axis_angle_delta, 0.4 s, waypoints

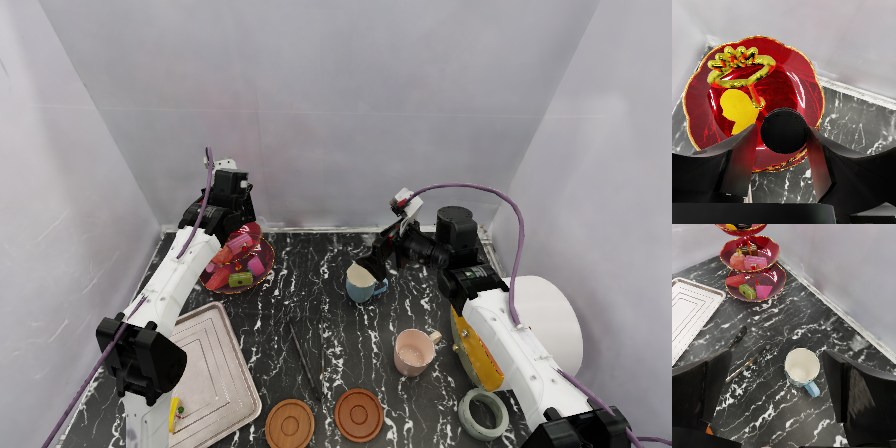R 424 -114 311, 60 77 -22, 79 -62 -1, 94. L 569 232 267, 82 31 -48, 35 -94 -1, 47. Camera -52 -33 857, 70 0 -71, 0 -100 0

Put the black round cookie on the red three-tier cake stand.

right rotation: 0.03 0.19 0.98 0.1; gripper: 9.4
left position: 0.3 0.6 -0.2; rotation: 0.12 -0.82 0.57 1.1; gripper: 7.2
